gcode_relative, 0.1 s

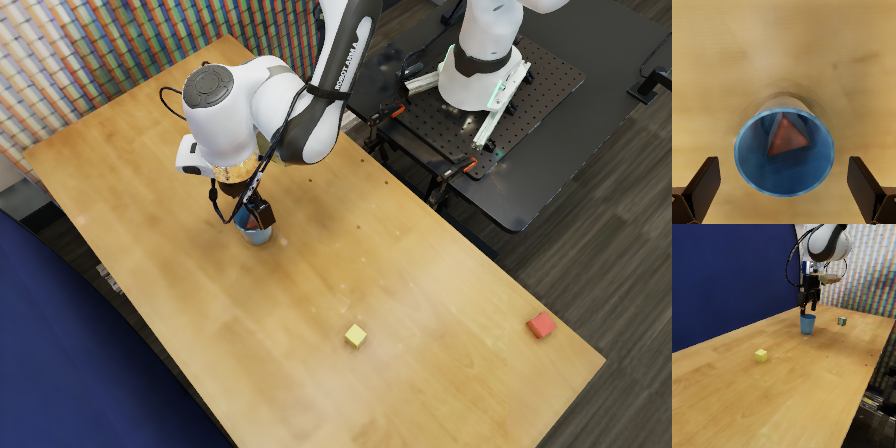R 598 -60 99, 0 0 -100, -3 -100 0, 88. Camera 763 373 892, -30 -34 -89, -74 67 0

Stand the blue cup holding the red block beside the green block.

G91 G1 X0.0 Y0.1 Z-7.0 A0.0 B0.0 C0.0 S87.9
